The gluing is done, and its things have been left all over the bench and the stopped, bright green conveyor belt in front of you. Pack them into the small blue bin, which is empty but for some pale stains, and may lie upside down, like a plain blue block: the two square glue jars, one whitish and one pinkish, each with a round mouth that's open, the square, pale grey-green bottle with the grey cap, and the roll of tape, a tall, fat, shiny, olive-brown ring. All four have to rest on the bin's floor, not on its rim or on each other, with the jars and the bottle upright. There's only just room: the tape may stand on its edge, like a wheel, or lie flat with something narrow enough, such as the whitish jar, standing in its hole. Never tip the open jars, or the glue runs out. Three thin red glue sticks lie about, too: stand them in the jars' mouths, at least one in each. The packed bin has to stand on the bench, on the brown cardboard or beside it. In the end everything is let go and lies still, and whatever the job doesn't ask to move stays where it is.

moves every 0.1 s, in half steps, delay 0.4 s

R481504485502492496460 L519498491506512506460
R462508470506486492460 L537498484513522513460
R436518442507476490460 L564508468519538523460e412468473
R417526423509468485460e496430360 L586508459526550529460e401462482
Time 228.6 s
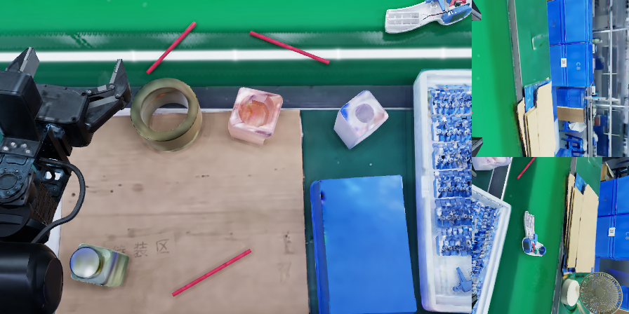C576 R582664302480557579597501524107e571659189 L443664328515527595599500484107e428661193

R410538409507466484460e515402349 L591516455526556533460
R410544399505462482460 L593516454528556532460
R410546395505460482461 L588516459528554532462
R414550395505462480475e555376415 L586514461530556532476
R418552393507462482491e575380441 L584512465532556532492
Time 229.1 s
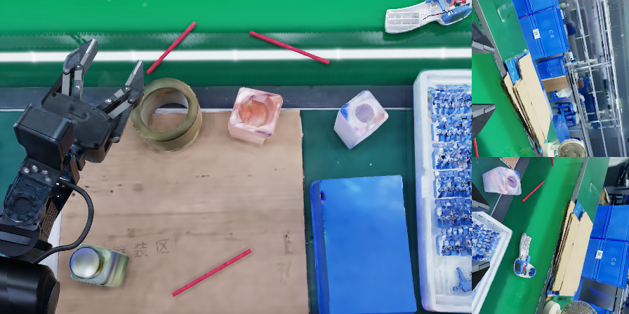C576 R568665293470551581590487541047e569650170 L457661322541513590588522457046e414656190

R417554389507456480500 L582514469530554534500
R429562386507458480500 L580514471532556532500
R435560388509458481500 L578512471534556532500
R458564392507462482500 L573516478532554532500
R474562401507466484500 L573514478532556532500
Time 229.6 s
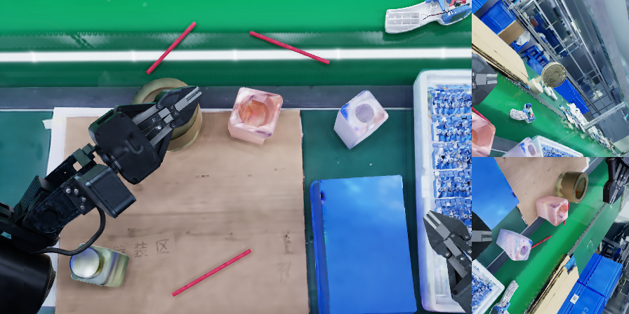C576 R546673270453549574566464566000e579624148 L480664311578509562546559434000e401652201

R490552426503476488500 L569518482534556532500
R501538450502484492500 L567520484534556530500
R503518476502492496500 L565524488534556530500
R503508490 L564526492534556532500
L560530494534554532500
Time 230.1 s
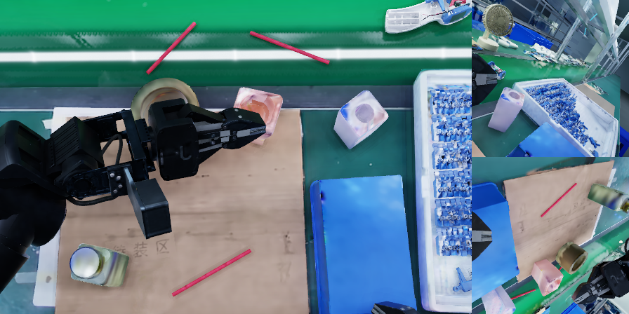C576 R534687246439551561534448578000e588611146 L500669302595524521491583445000e401651224

L556530497534554530500
L550536497532556532500
L548540501532556532500
L540542506532552530500
L537540508530548528500
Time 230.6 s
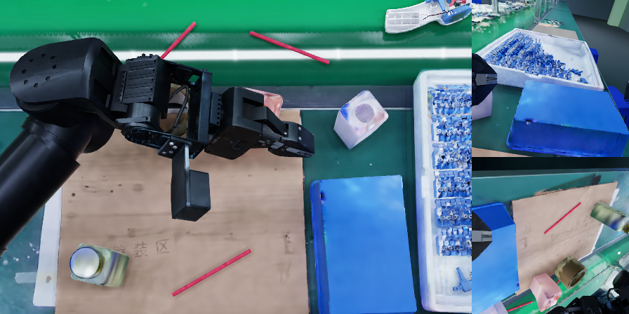C576 R534690241437552558528446579000e590610146 L515678298585550484448584488000e415646251

L525532509521536521500e575430556
L518518507513526513500e551438541
L499516510511512511500
L500504504504504506500
hold
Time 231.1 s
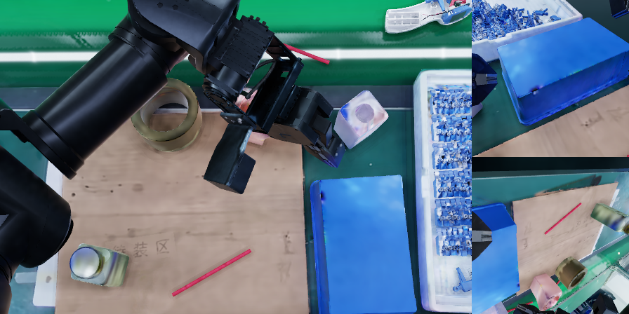C576 R534690241437552558528446579000e590610146 L525690297557576468434565537000e438634272

hold
hold
hold
R508514498 L508510500
R518530493 L514522501
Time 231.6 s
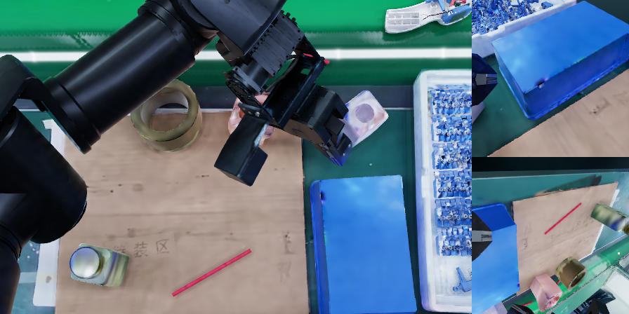C576 R534690241437552558528446579000e590610146 L526692298550580467433559545000e444627277

R514538497 L512532501
R504538502 L504536502e506488506
R497522510 L500524494e492490506
R497510518 L491516490
R495502520 L497506486
R495500520 L503502482
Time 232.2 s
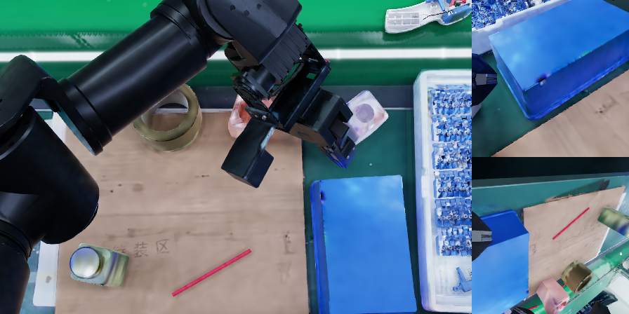C576 R537696240438553558528446580000e591612148 L529697298550580467434560545000e447627277

R495484516 L503488486
R497468516 L501474486
R495458514 L501466486496502496500e481482511
R493458514504500504500 L501464486496502496500e479478513
R495470514 L497482486
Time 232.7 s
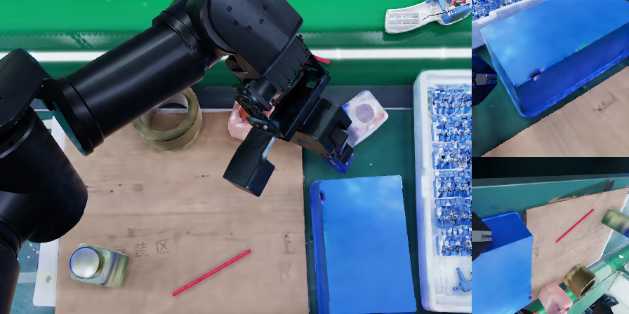C576 R536699241437554556527447581000e591615149 L528699297549582469432558546000e445626277

R499482514 L501494484
R499488512 L505500484
R497488512 L507498484496504498500
R497488512 L507498484496504498500
R497488512 L505498484
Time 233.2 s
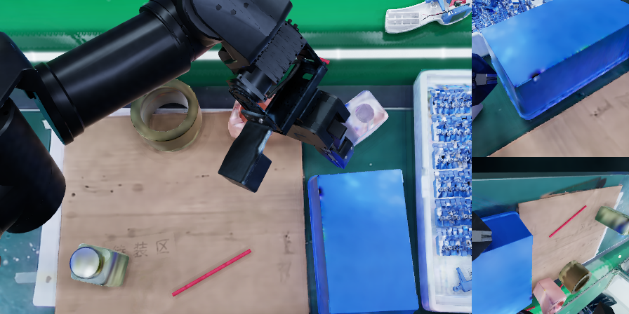C576 R535694242437554556527447581000e591613148 L527693297550581470432558545000e441623279

R497488512 L505498484
R497488512 L505498484
R497488512 L505498484
R497488512 L505498484
R497488512 L505498484
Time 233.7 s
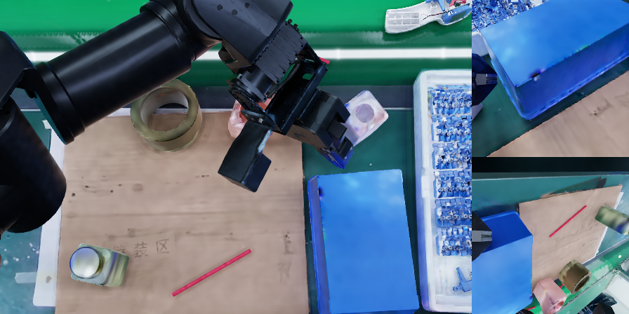C576 R535694242437554556527447581000e592613149 L527694297550581469432558545000e440623279

R497488512 L505498484
R497488512 L505498484
R495466514506498502500 L491474484496502498500
R491442519508492502500 L479452485496500498500
R496420528517482511500 L453426487492492502500
R500410536523472521500 L431414484488486509500
R509420546522470531500 L423418479481482517500
R511432551518472541500 L422430475475478523500
R510442562509474550500 L424440468463472526500
R504448568499474554500 L424446466453468527500
R494456568489476553500 L432454464445464523500
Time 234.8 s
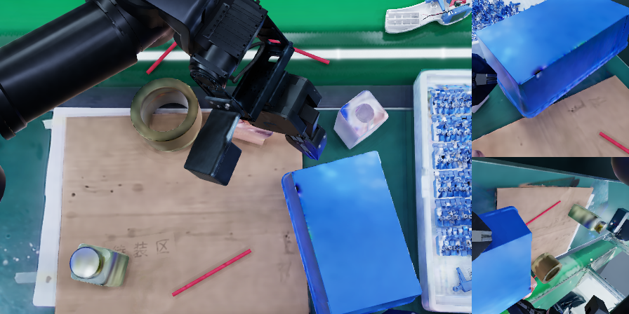C576 R534679245423541549521443579000e601611155 L514678297547583469424556534000e425619278

R488462569481478549500 L440458465443460517500
R482466563471482544500 L448468465440460510500
R478468561466486538500 L452474467440458506500
R471474552462488532500 L458482466440456502500
R467476548459488526500 L462486468440454498500
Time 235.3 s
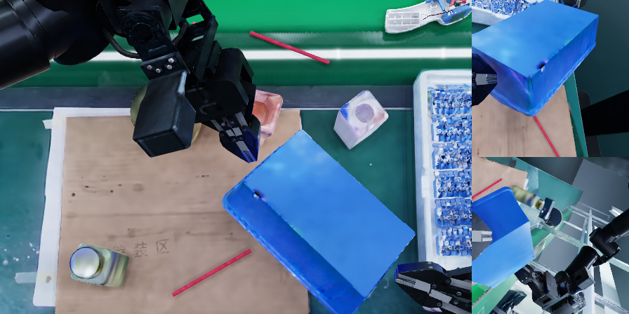C576 R536666258405501531528459587000e617623184 L494664292541577451409539487000e407610274

R464478540455490521500 L466492470442452495500
R466478536453492519500 L468496472442452495500
R466480528451492515500 L472498472442454493500
R463482524450494509500 L474502473442454493500e454516429
R463484520450496505500 L477506477442454495500e458512428
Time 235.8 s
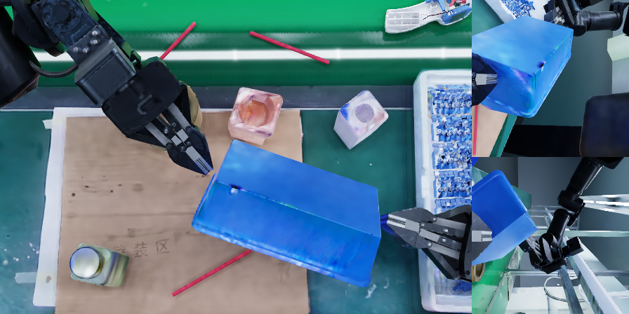C576 R532662273405483526526503596000e618629199 L482657286563547438425515435000e391609263

R463486516448498503500 L479506479442452493500
R463490510446502501500 L481510483440454498500
R464492506444504499500 L481516483436460504500
R466496500442510497500 L483520487436466510500
R468498496442514497500 L485522491435470512500
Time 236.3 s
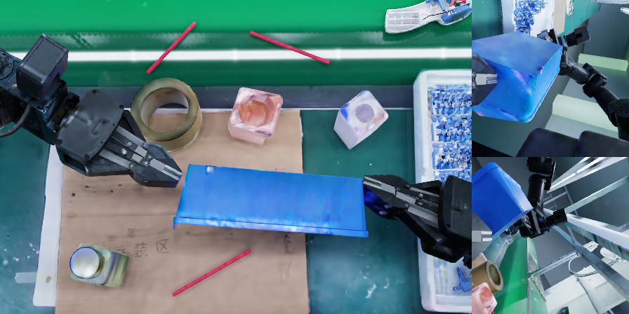C576 R525662281406490533524551583000e622625205 L474656283589514458461476411000e378610246

R469506490440516498500 L488524493435474518500
R473510488438516498500 L490528495435478524500
R477514485440516500500 L494528496438482530500
R479516489442518501500 L496532496438486532500
R479522489442520501500 L496534498438494536500
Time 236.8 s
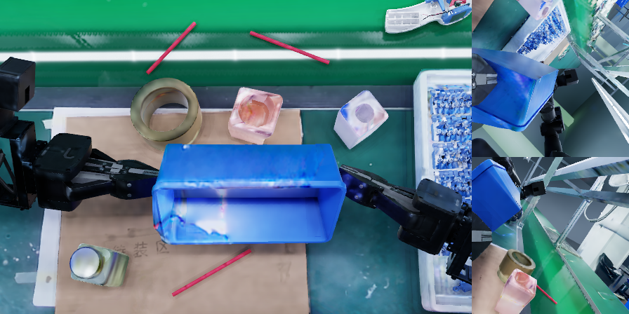C576 R520666284412517545535585538000e625619208 L468662282599506489497426433000e372606235

R479526491444522501500 L496540502440500538500
R480534493446526499500 L498546506442506539500e538532570
R477542491448528499500 L496556506442512541500e555540587
R477556491454532497500 L499568510450516539500
R478566493460534494500 L498580508456520541500
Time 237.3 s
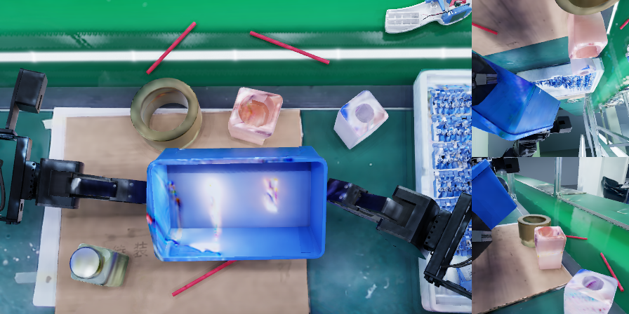C576 R518676282423547543541588477000e623622208 L465672282594533492532406487000e374605239

R478556493478524499500 L500570508476516529500
R478544495496514502500 L502554506493510518500
R481522491 L508522502498504506500
R485504489 L510502499
R486494495 L512494501
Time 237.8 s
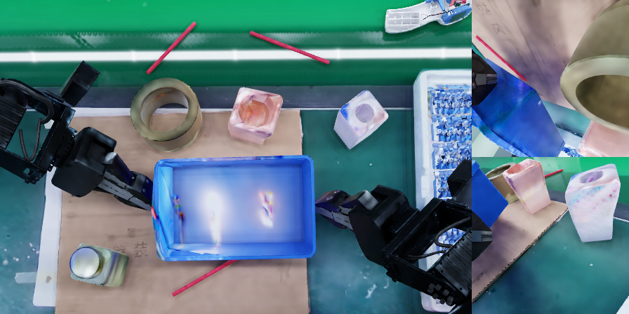C576 R517692281440570539533566433000e613637203 L462690282573556462566427520000e389612259

R488494495 L512492501
R488492497 L512492501
R488492495 L512492501
R488492497 L512492501
R488492497 L512492501
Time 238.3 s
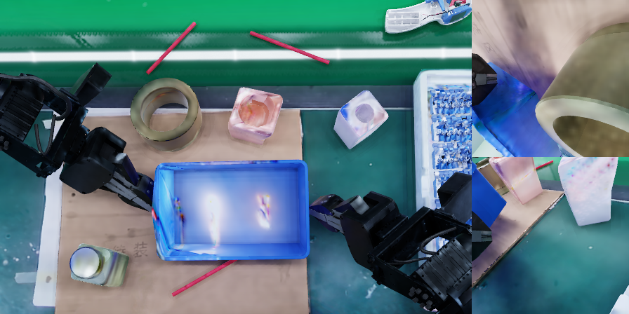C576 R516698281442571541530565430000e609641201 L461696283568560458571433519000e394615264

R488492497 L512492499
R488492497 L512492499
R488492497 L512492499
R486492497 L512492499
R486492497 L512492499
R486498503492498500500 L512498507492492494500
R487502511484500497500 L513502513486486495500
R485500523480502495500 L511508511482482495500
R483500525480502495500 L509508512482482495500
R483502521484502495500 L508512506482482497500
R483506515484500495500 L510514503484482497500
R480506507490498501500 L508516500490490497500
R482502505 L508514500
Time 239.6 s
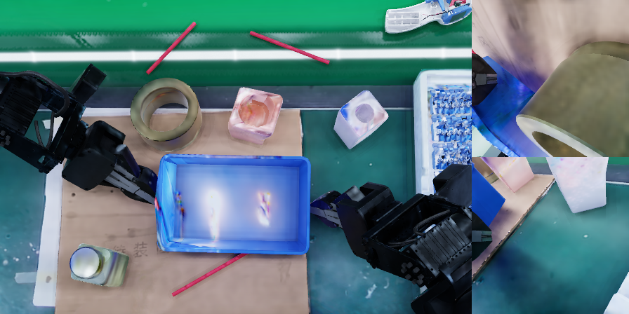C576 R517701283447579531533553422000e606645205 L462697286573555460568434532000e397617265

R484504499 L512508499e517502511
R484504497 L512506501e513498511
R490500497 L502502500
R498496496 L494500500
R506496496 L490498501
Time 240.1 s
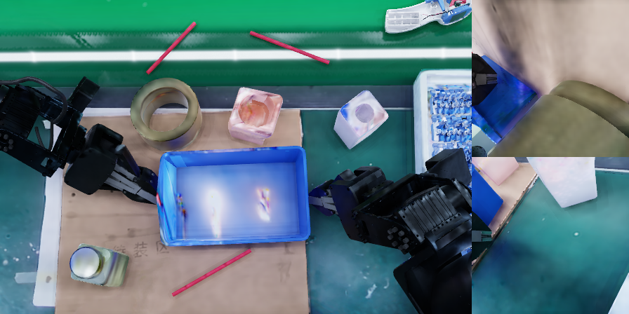C576 R517704286451584524533543416000e601649210 L462702286577551463563437544000e401621266

R512496499 L486498501
R506496500 L492498500
hold
R496496498
R496496500
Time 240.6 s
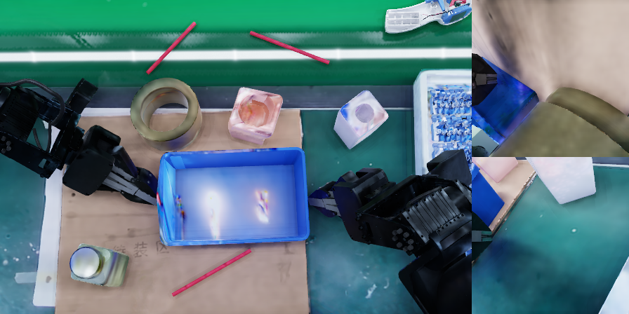C576 R518705285450583523534544417000e602648209 L461702286578551462563436544000e402621267

hold
hold
hold
R500482498 L496476502
R502464498 L494454504
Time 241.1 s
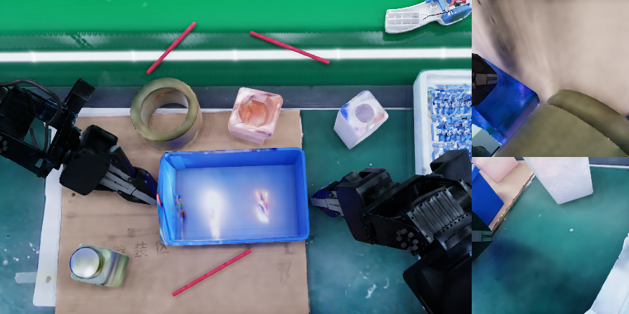C576 R518704285449583523534544417000e603647209 L460702286578550463563436544000e402620267

R506444496 L488430509
R508434494 L486414509
R504444494 L495424514509506510500
R502458496 L505444520515510517500
R502480498 L522458531526520527540
R502494500 L527470543534526538540e516410529
L537476552541530542531e532412536
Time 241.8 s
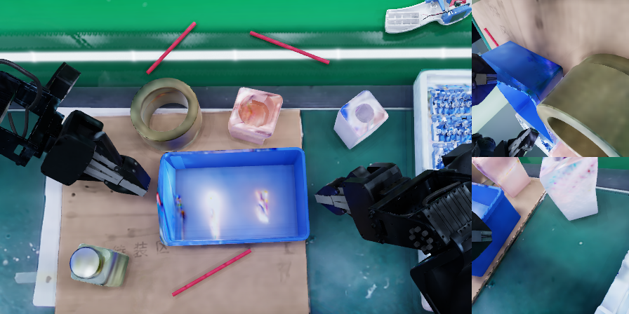C576 R519693284449583523534544417000e605646208 L458688288577551463563436544000e395610266

L535484554543532546511
L537490552543532546500
L537492550541532546500
L535494546537530542500
L533496542534526538500
